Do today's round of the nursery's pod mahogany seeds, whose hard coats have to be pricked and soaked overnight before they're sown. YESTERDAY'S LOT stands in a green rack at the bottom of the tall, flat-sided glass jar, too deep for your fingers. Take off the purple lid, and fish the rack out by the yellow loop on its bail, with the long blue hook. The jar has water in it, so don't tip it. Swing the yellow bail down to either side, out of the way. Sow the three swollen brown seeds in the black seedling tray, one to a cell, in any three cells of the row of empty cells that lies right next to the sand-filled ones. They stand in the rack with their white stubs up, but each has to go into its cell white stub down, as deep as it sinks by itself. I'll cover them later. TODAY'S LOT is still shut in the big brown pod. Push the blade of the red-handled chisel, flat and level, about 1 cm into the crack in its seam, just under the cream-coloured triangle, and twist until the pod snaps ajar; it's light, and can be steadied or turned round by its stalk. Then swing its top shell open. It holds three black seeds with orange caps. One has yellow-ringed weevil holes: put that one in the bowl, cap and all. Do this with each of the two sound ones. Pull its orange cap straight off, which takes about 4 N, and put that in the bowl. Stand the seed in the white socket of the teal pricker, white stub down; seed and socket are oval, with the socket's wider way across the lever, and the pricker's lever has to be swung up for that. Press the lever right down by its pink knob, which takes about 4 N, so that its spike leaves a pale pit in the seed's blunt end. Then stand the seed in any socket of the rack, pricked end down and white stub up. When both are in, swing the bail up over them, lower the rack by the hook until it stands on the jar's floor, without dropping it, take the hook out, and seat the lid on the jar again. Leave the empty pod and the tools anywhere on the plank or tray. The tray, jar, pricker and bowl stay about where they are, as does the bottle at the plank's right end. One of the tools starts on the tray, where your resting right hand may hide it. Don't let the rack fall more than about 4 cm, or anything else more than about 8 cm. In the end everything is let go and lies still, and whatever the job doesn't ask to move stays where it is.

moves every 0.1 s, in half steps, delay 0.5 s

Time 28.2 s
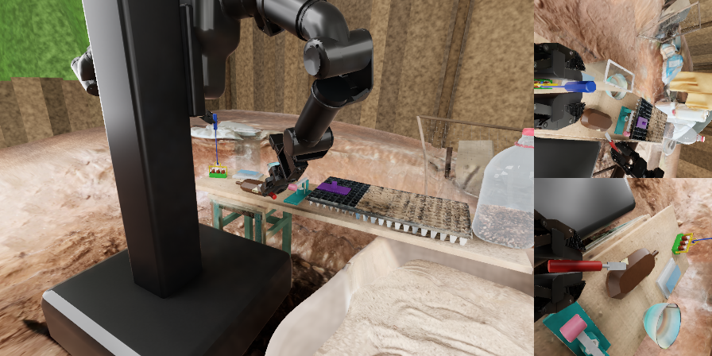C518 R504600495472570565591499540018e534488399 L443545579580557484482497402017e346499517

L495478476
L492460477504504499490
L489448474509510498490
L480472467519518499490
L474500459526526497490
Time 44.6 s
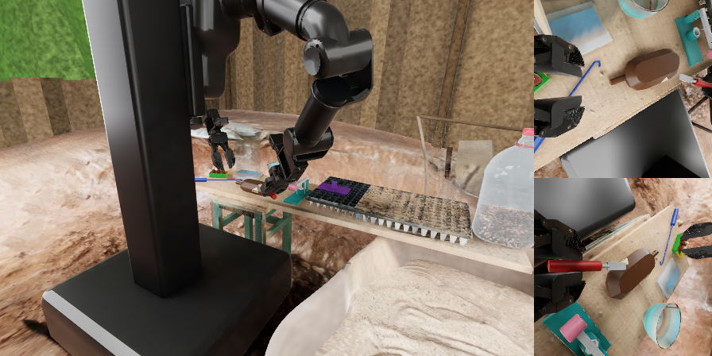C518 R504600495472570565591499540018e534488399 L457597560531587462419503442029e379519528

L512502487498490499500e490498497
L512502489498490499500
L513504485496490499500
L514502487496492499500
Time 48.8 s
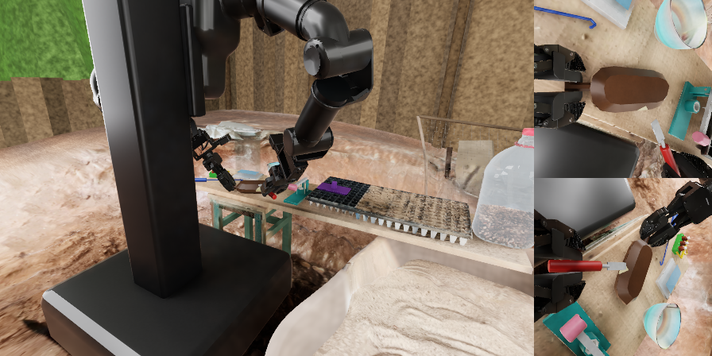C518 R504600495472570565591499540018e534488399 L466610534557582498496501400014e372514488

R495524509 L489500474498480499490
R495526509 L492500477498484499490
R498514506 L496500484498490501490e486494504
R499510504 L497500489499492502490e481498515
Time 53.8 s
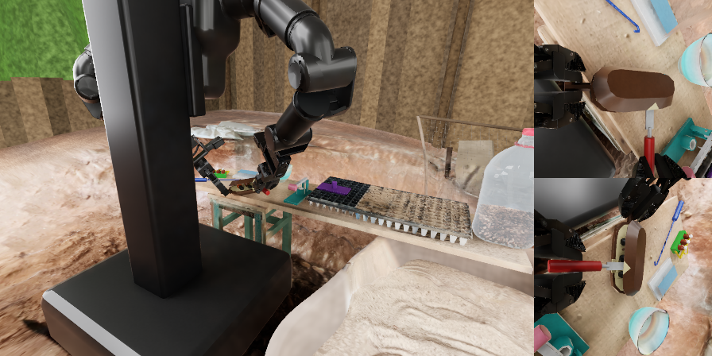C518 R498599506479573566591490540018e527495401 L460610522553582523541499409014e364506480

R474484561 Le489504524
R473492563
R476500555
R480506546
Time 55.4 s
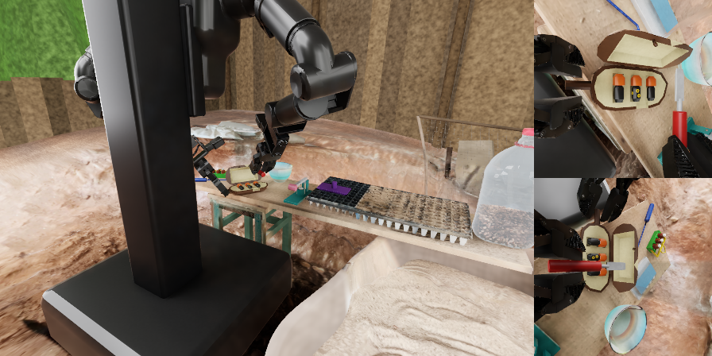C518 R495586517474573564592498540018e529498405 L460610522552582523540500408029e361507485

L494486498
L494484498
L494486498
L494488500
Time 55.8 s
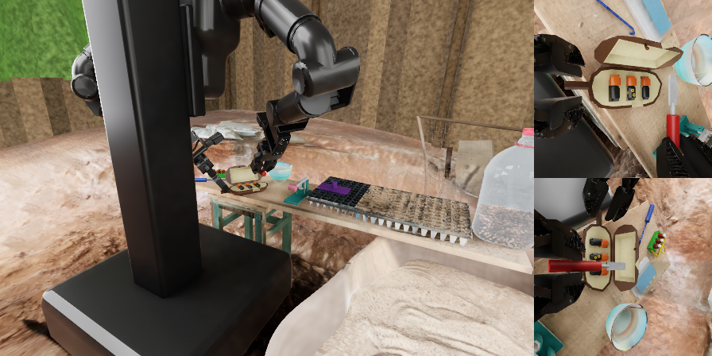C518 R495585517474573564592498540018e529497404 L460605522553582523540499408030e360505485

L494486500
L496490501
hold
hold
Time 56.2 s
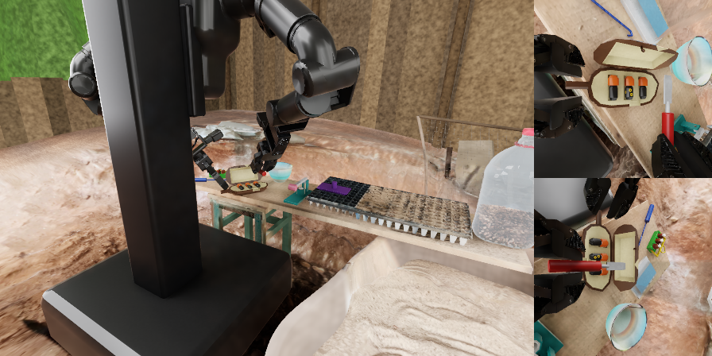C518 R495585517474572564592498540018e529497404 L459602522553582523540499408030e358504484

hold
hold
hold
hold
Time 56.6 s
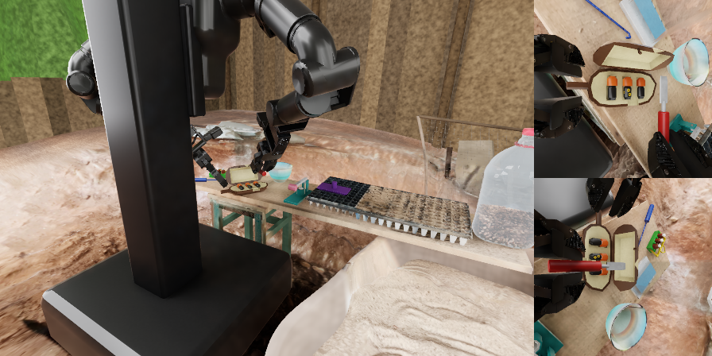C518 R495585517474572564592498540018e529497404 L459601522553582523540499408030e357503484

hold
hold
hold
R518512503500512500490 L488498526501508498500
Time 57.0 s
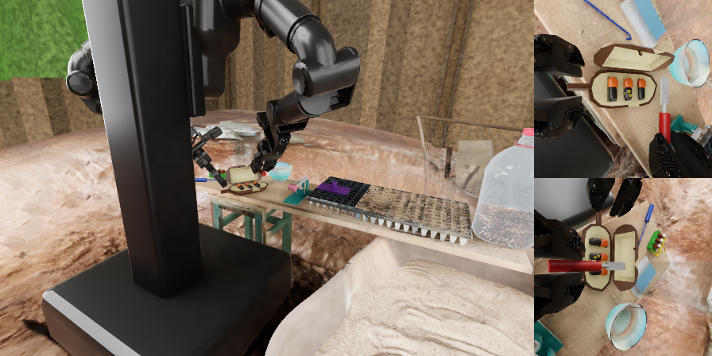C518 R495585517474572564592498540018e529497404 L458601522552582523540500408030e357503485

R538526505500526500490 L476494554501516498500
R537528502500524500490 L473492563504512499500
R532526499500522500490 L476490562502512499500
R535524502499524502490 L475490559499516496500
R537528502498526501490 L468490580503518497500
R527518501498518499490 L478494554504512499500
R522518502500518500490 L478496554502510499500
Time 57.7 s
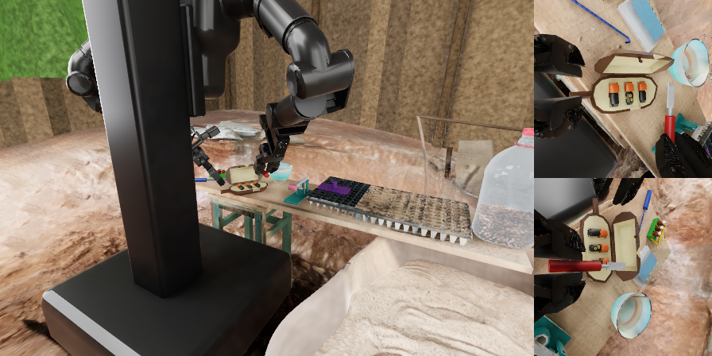C518 R500588518481572567595497530018e525498403 L455600527554582519534499406030e354503491

R530522503500522500490 L476494555501516498500
R534528504498524501490 L465494579504518499500
R524518503498516499490 L478494554502510499500
R525516507500518500490 L479496552502510499500
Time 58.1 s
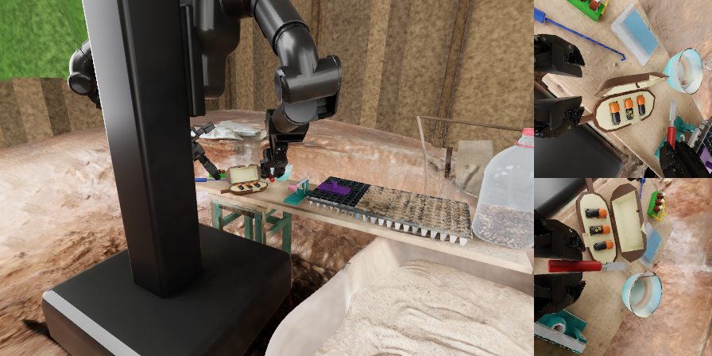C518 R507592519493572569599498512018e518501403 L450598540558581513523500403030e348501502

R528518512500522500490 L478494556499516498500
R531520515500526500490 L467494578502518499500
R522514510500518500490 L479494558502510499500
R519514514500516500490 L478496554502510499500
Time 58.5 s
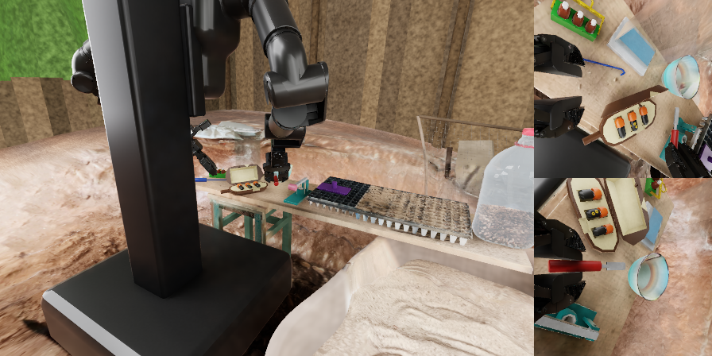C518 R512596520503572569600498498018e512504404 L445597551560580508513500401030e345498512

R523514521500522500490 L477494558501516496500
R523514528500526500490 L468496576502516499500
R516510517500516500490 L480496557502510499500
R511508528500520500490 L481496553502512499500
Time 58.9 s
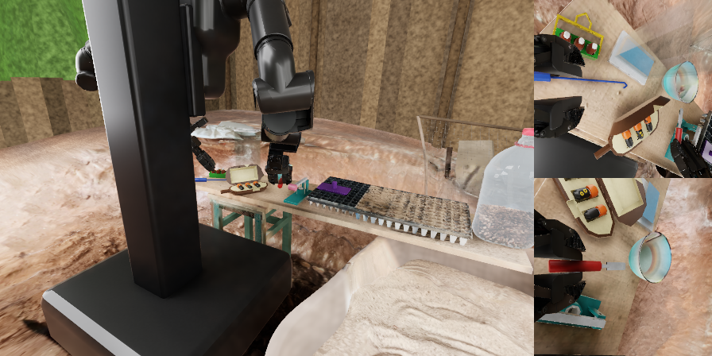C518 R517600522513572568599498483018e506508407 L440596562562579501502499400030e344496521

R515510542500528500490 L477494558501516498500
R506506545501524502490e486528548 L475496564502512499500
R506514537499520502490e504524543 L490498535
R506522537500518500490 L498500508
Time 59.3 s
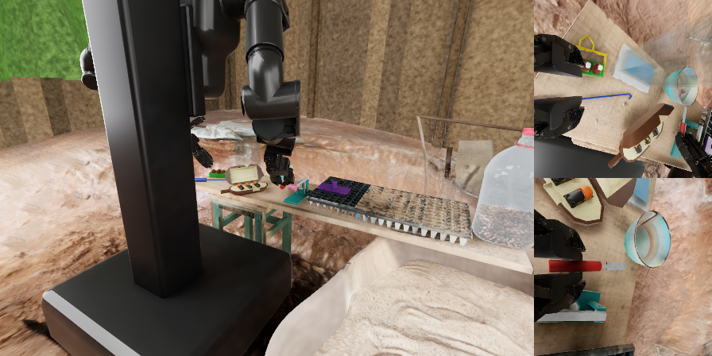C518 R521602526523572565595498469018e500512412 L436595573563578495492500400030e345495528

R500528527500512500490
R499532510e523510521
R501522498498500499515e540504507
R502508501501498498515
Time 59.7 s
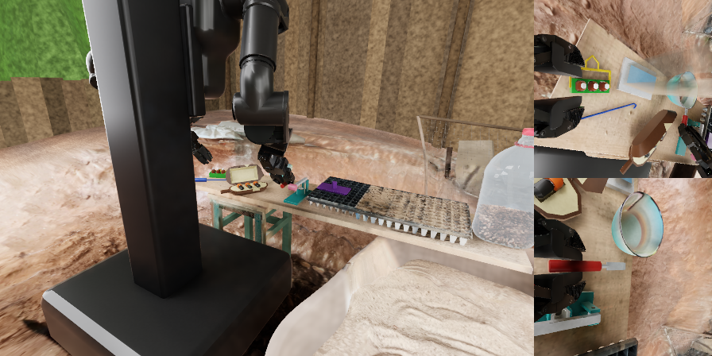C518 R524604533534572560588497452018e496516420 L433594582563577490484500401030e347495533

R497500503502498501513
R498502499500500500506
R499488498e531496494
R497478495e537494488
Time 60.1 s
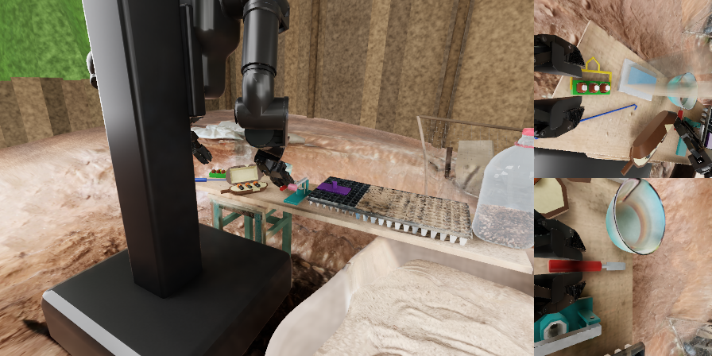C518 R524610536538573557585497447018e497519425 L433594581563577490484500401030e347495533

R498472501
R493482502
R495488496
R496490493
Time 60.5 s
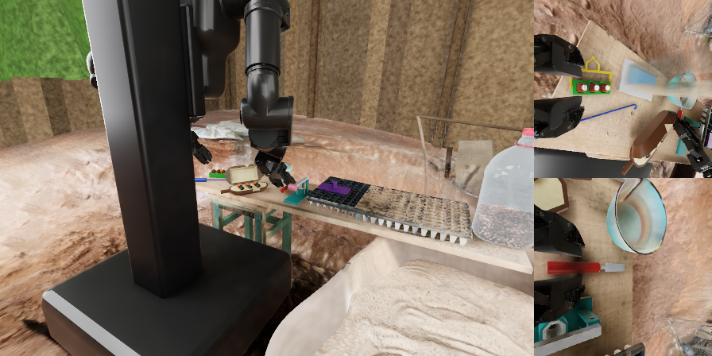C518 R524609536538572558585498447031e500519425 L433594581563577490484500401030e347495533

R497486495e519494493
R497486495e523494492
R498484499
R498486501
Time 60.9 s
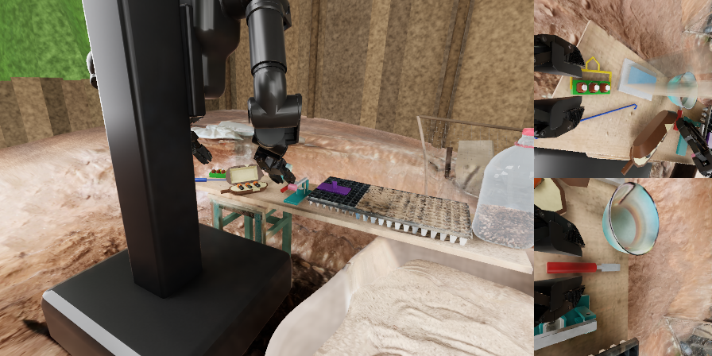C518 R523605536538572558585498447031e504518423 L433594581563577490484500401030e347495533

R498494499
R499500498
hold
hold
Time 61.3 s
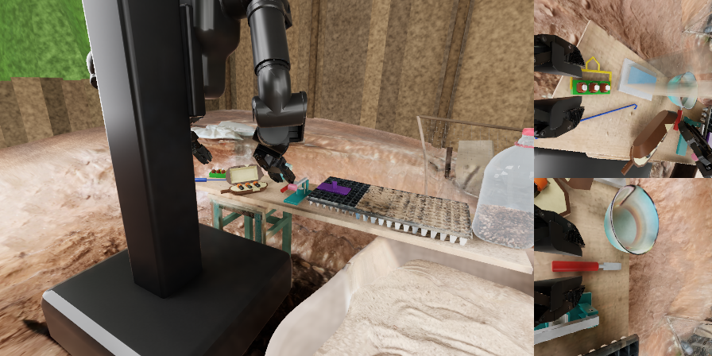C518 R523602535538572558585498447031e506517422 L433594581563577490484500401030e347495533

hold
R487488496512498510500 L509520498
R477474493525498520500 L516538496500498500500
R474472488529498523500 L521540493
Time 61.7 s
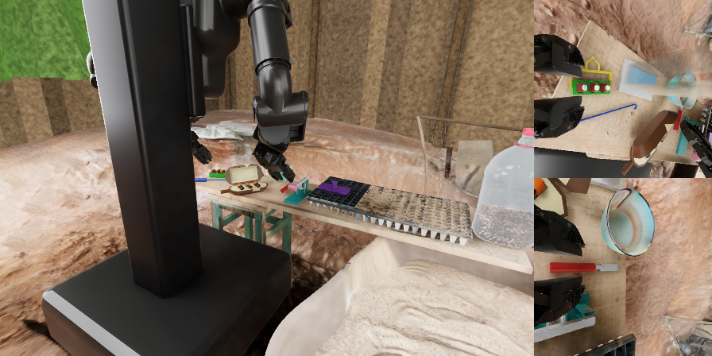C518 R523601535538572558585498448031e507516420 L433594581563577490484500401030e348496533

R476472489529498523500 L518532497
R476470491531498523500 L517530499
R476472489529500523500 L517530499
R477476485527500522500 L513518499
R477474487529498523500 L506506502
R477474487529498523500 L501500502500498500470
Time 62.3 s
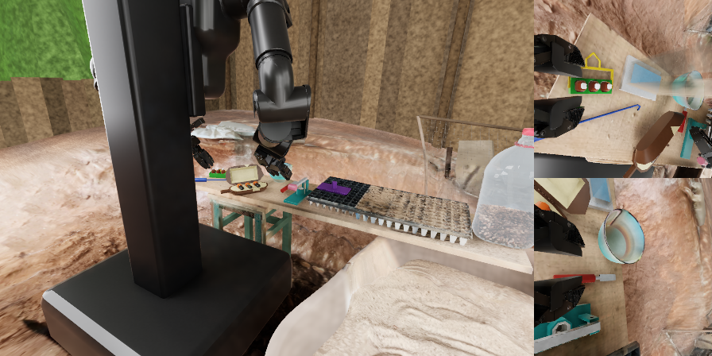C518 R517595535525563573585522452031e507512413 L435601580563577490484500401030e351500533

R477474487529500521500 L502500501500498500470
R476474489529500523500 L502500501500500500478
R476476491529498523500 L502500501500500500483
R477474491529498523500 L502480501500500500483
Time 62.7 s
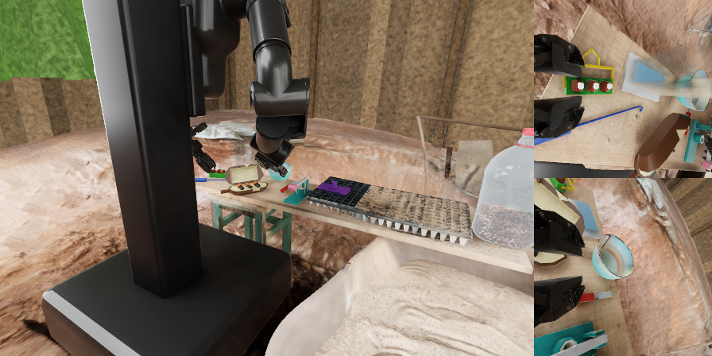C518 R511588534514549586579547461031e505508408 L437604580563577490484500401030e354503533

R476474491529500523500 L500458500500500500483
R474474490529500523500 L505438497495498496490
R471474492529498523500 L509432492491498495490
R485488496515500513500 L506458493495500496490
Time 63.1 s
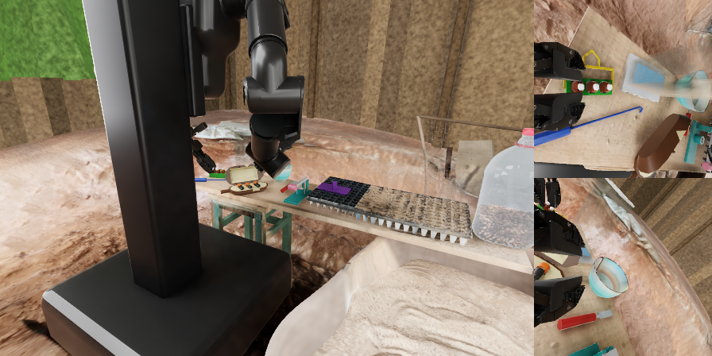C518 R506581533505529595570567475031e501507406 L437604580563577490485500401018e353502533

R486486498517500513500 L515466485484498491490
R480472496527498520500 L529458471470494487490
R474472495529498521500e495516524 L537452473467492484490
R474472497529498521500e497518526 L543452473468492482490
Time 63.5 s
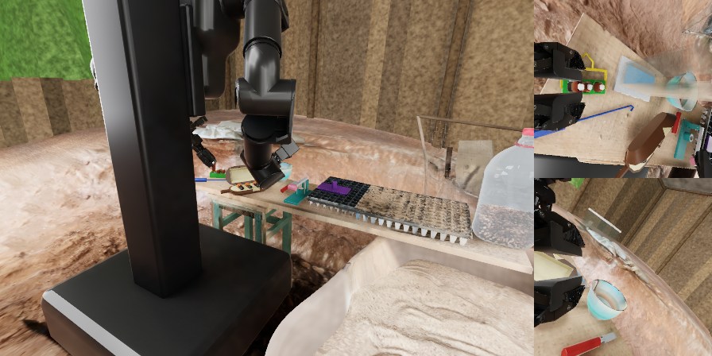C518 R501575531501511599559580490031e498508407 L438596580564576489486498401018e350499533

R470470497529496523500 L543460473466492482490
R472472496531498523500 L542464470466492482490
R484486499517500513500 L544470469467492484490
R493500504e514506508 L545472467467492484490
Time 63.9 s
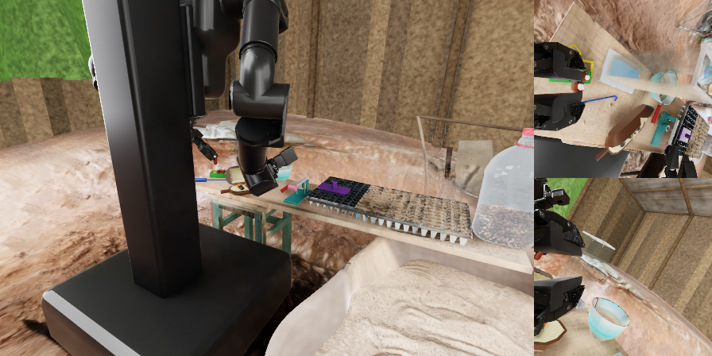C518 R497569529501491600546589507031e494511411 L443586574571567478487481403018e349498533

Re524504503 L550474464466492482490e532534482
R495498503 L548478462466492482490e537536481
L550480462466492482490
L550480464465494484490
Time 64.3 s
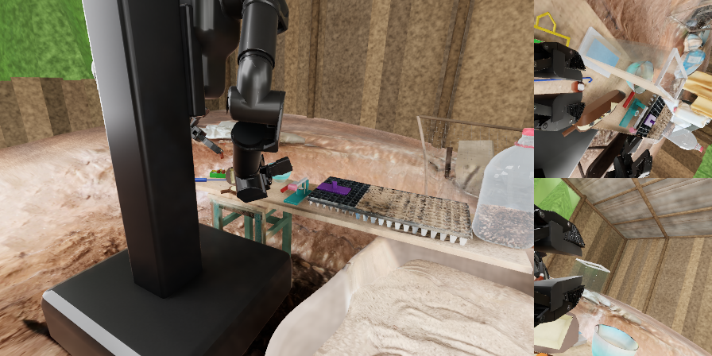C518 R492564528502473596533591525031e493513415 L452578568580551467489459409018e353503532

L551480461465494484490
Re518502503 L552480463466492482490
Re520502504 L551482461464492481490
L551482461463494483490
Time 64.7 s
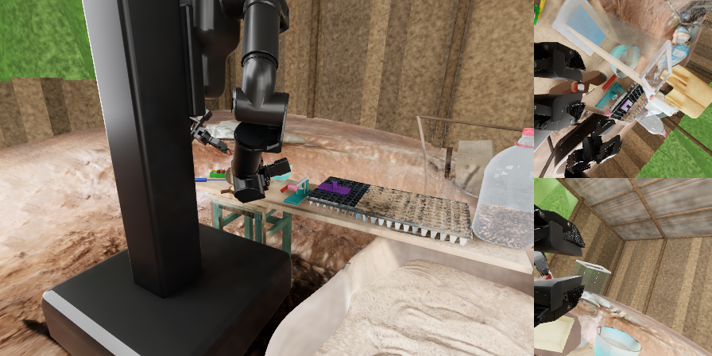C518 R492564529502473596533591525031e495514416 L460574561586534462488442420018e358508529

L551480461465494484490
L550480462466494482490
L530488475480496490490
L526490481481496493490
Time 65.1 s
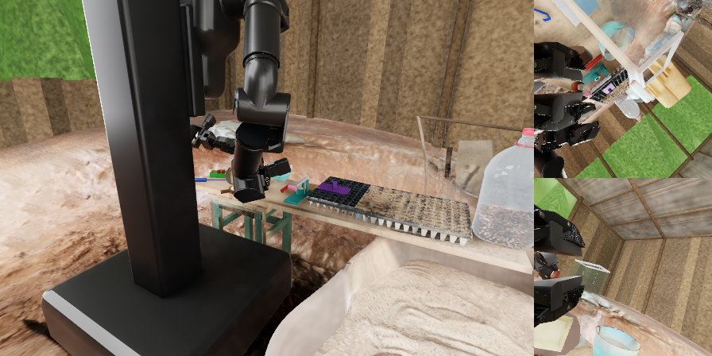C518 R492564529502473596533591525031e496514416 L471570552592510461482424438018e367514525

Re518502503 L529488479480496490490
Re518502503 L531490473478496490490
L519492485487498494490
L513494489489498495490
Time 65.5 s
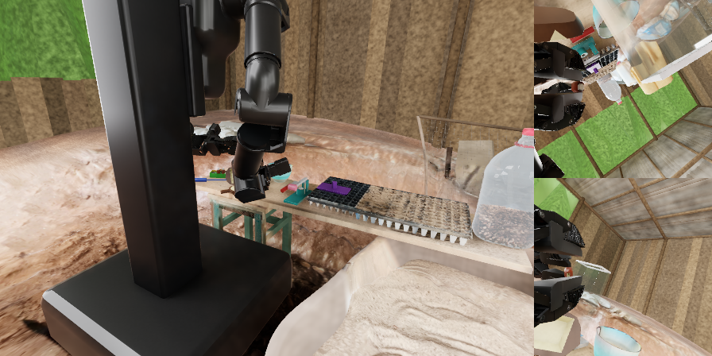C518 R492564529502473596533591525031e497514416 L480566546593494464476415453018e374518521

L513492489489498495490
L516492488489498495490
L513494489491498495490
L512496489491498495490
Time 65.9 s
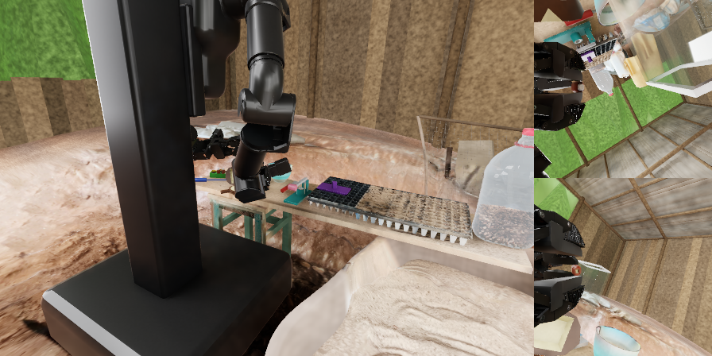C518 R492564529502473596533591525031e499514417 L485565542593484468472411463018e378520518

L512494489491498495490
Re516502503 L512494489491498495490
Re516502503 L509496492493500496490
L504500495e499498510
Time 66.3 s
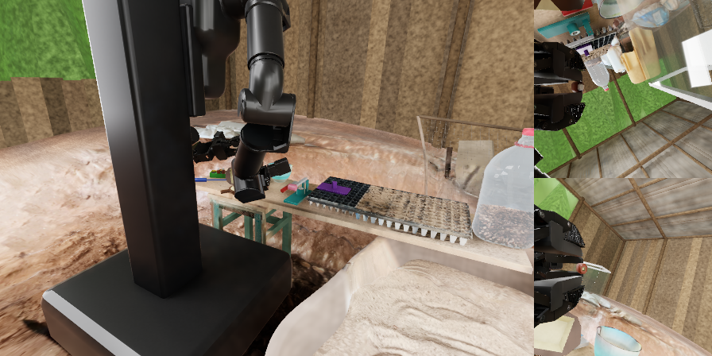C518 R492564529502473596533591525031e499515417 L487563540593479471470410469018e380521517

Le495498511
hold
hold
hold
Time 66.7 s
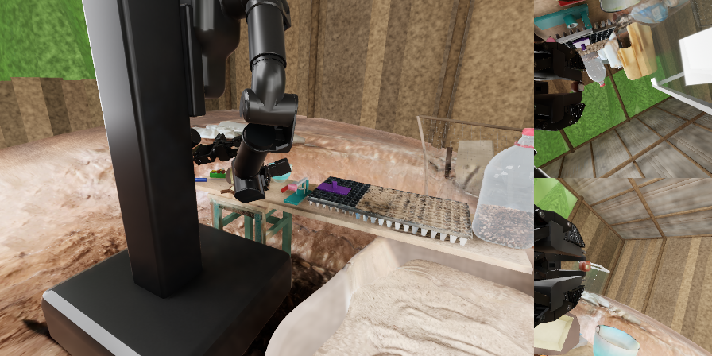C518 R492564529502473596533591525031e500515417 L490562538593474473467409474018e382522516

hold
hold
hold
R504496514500496500500
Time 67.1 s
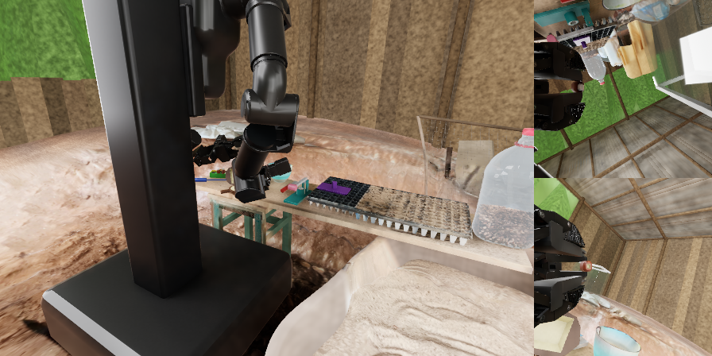C518 R492564529502473596533591525031e501515417 L490562538593473473466409475018e382522516

R509490527499492498500
R507484533
R499484531
R495492517
R496494507
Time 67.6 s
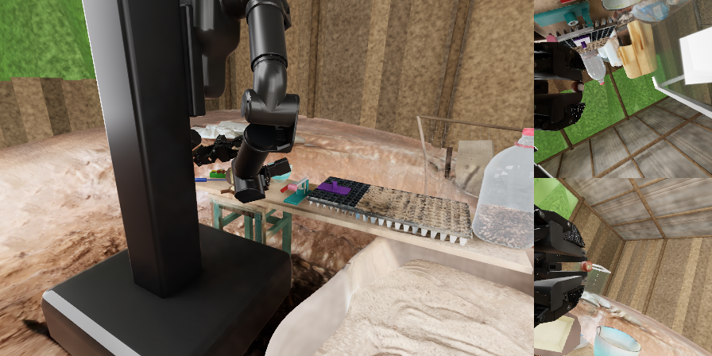C518 R492564529501474596533591525031e501515417 L490562538593473473467409475018e382522516

R497496503501500502469
R498496501501500502469
R498496501500500500478 Le491496510
R498498501500500500483 Le490496512
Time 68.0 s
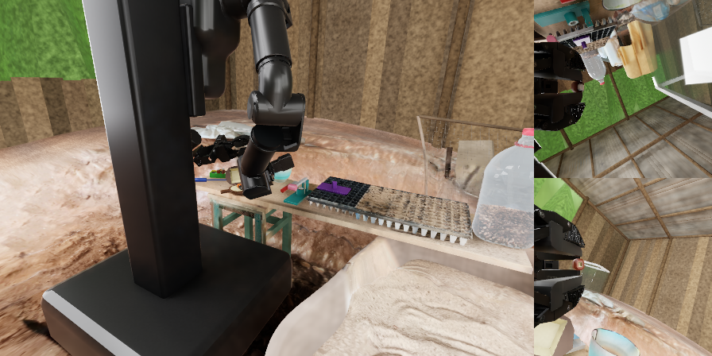C518 R493563534498474597533591525031e505515419 L490562538593473473467409475018e382522517

R498498501500500500483 L501500496500500500514
R498500499500500500483 L501500496500500500515
L501500498500500500513
L500498500500500500506
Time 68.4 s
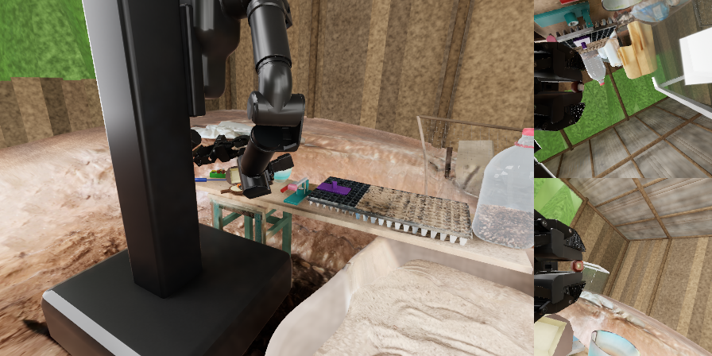C518 R493562535498474597533591525018e504515419 L490562538593473473467409475018e382522517

R526506489490500493490 L476508512503500503500
R554512478481500486490 L450518523507502504500
R552508478485502487490 L453518520507502504500
R549504481485502487490 L467518520514502508500
